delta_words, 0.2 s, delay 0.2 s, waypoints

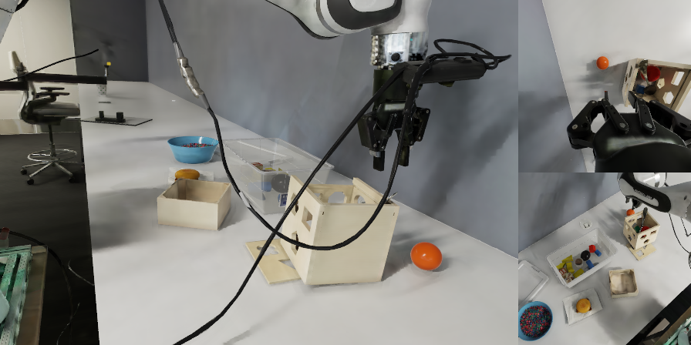R 248 169 616, 10 100 1, -92 9 -37, 50. Camera 356, 2 31 95, 100 -5 0

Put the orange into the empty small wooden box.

R right 52 down 23 near 40 tipaway 1 ccw 20 tipright 1 open 1
